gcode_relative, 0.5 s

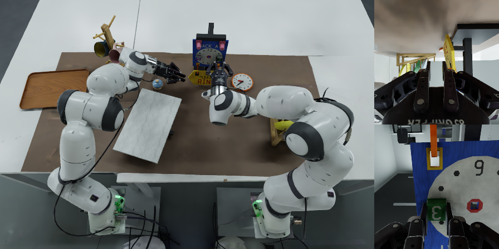R 643 -148 244, 99 -4 11, 4 100 2, 25. L 629 38 113, -5 -88 -47, 100 -6 1, 24. Camera -168 -4 1145, 44 1 -90, 2 -100 0

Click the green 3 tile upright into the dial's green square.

T1 G91 G1 X-0.2 Y-0.2 Z-0.3 A0.0 B0.1 C0.0 S0.0
T2 G91 G1 X0.0 Y0.0 Z0.0 A0.0 B0.0 C0.0 S23.8
